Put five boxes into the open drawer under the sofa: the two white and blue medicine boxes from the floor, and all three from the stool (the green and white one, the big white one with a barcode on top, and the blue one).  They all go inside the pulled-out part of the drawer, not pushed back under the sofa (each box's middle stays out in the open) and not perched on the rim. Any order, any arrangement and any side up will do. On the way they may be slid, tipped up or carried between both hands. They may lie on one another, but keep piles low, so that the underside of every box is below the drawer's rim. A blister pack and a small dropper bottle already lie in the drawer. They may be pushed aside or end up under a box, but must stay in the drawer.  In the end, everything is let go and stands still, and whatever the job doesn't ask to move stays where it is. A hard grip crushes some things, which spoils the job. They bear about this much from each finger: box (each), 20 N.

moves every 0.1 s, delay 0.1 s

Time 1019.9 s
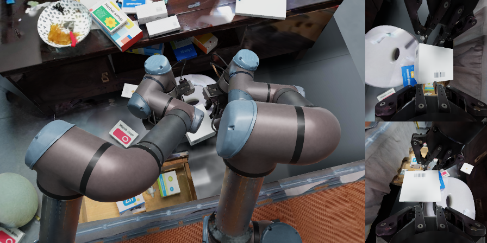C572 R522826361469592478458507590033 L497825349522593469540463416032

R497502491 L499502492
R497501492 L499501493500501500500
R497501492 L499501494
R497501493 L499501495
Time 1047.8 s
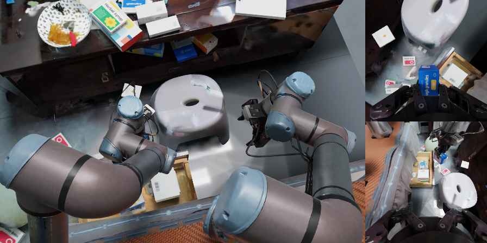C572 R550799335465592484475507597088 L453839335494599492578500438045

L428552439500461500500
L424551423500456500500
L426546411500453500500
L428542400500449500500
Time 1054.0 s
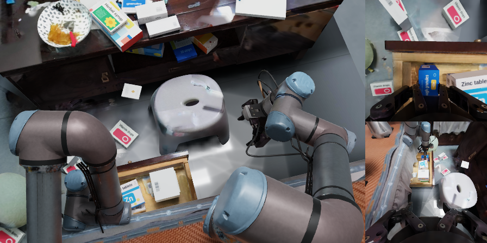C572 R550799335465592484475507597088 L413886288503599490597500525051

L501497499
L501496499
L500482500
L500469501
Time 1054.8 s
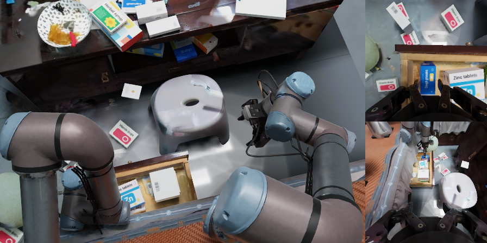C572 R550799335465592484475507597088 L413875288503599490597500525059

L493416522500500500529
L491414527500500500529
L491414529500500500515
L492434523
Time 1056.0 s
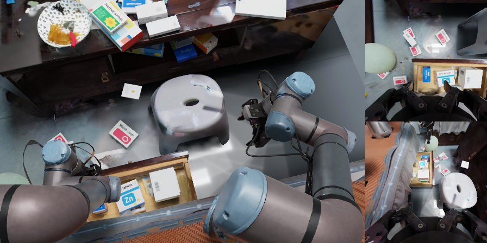C572 R550799335465592484475507597088 L410836300502599490597500525088

hold
hold
hold
hold
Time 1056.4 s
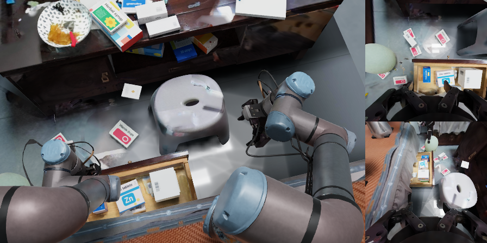C572 R550799335465592484475507597088 L410836300502599490597500525088

hold
hold
hold
hold
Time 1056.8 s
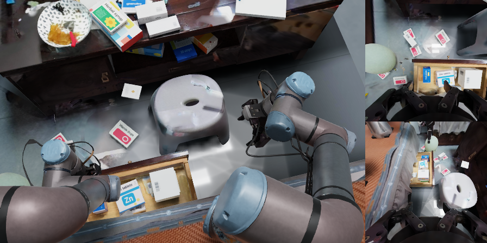C572 R550799335465592484475507597088 L410836300502599490597500525088

hold
hold
hold
hold
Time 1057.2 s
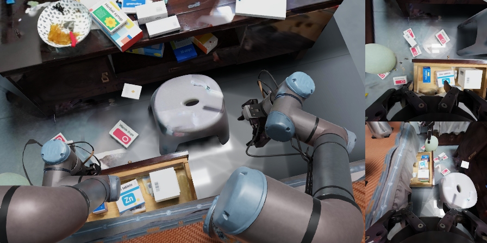C572 R550799335465592484475507597088 L410836300502599490597500525088

hold
hold
hold
hold
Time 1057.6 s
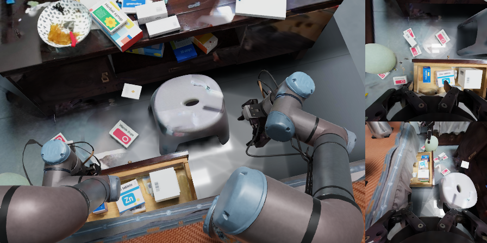C572 R550799335465592484475507597088 L410836300503599490597500525088

done
